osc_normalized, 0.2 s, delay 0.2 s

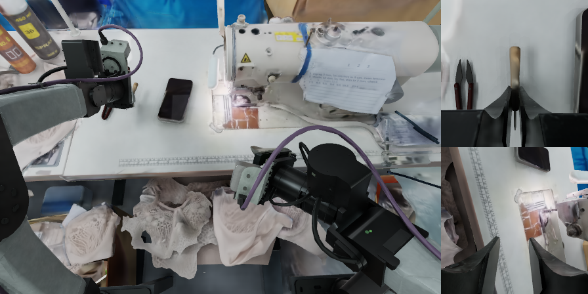R 269 -68 121, 61 67 -42, 71 -24 66, 36. L 503 239 36, 72 -13 -68, -18 -98 1, 8. Camera 79 14 575, 43 -4 -90, -5 -100 2

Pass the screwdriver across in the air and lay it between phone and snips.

[0.000, 0.000, 0.000, 0.000, 0.000, 0.000, 0.17, 0.000, 0.001, -0.017, 0.000, 0.000, 0.000, 1.00]
